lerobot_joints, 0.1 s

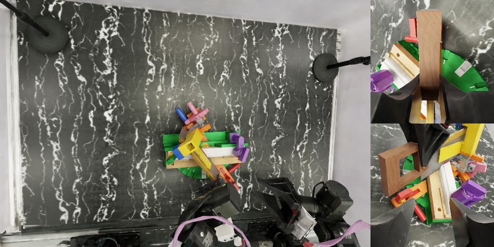R joints -5 64 30 -24 -80 -84, 226 -160 145, 17 97 -15, 89 -9 45, 49. L joints -49 99 71 -35 30 94, 229 -47 101, -13 -63 -77, -53 70 -48, 18. Camera 458 179 723, -6 -18 -98, 2 -98 18
{"right_j1.pos": -5.0, "right_j2.pos": 64.0, "right_j3.pos": 30.0, "right_j4.pos": -23.6, "right_j5.pos": -79.9, "right_j6.pos": -83.8, "right_grip.pos": 53, "left_j1.pos": -49.2, "left_j2.pos": 99.0, "left_j3.pos": 70.8, "left_j4.pos": -35.4, "left_j5.pos": 30.0, "left_j6.pos": 94.1, "left_grip.pos": 20}

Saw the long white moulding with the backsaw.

{"right_j1.pos": -5.0, "right_j2.pos": 64.0, "right_j3.pos": 30.0, "right_j4.pos": -23.6, "right_j5.pos": -79.9, "right_j6.pos": -83.8, "right_grip.pos": 53, "left_j1.pos": -46.3, "left_j2.pos": 98.5, "left_j3.pos": 70.8, "left_j4.pos": -37.0, "left_j5.pos": 32.3, "left_j6.pos": 97.1, "left_grip.pos": 0}
